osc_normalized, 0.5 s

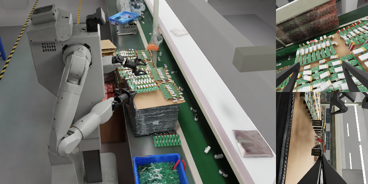R 345 19 314, 79 62 -4, 3 3 100, 3. L 447 245 360, 92 0 -38, -13 -94 -30, 89. Camera 147 -1592 1426, 11 82 -56, 99 -13 0

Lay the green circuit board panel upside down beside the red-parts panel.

[0.002, -0.003, 0.011, 0.000, 0.001, -0.001, 1.00, 0.000, 0.000, 0.000, 0.000, 0.000, 0.000, -0.98]
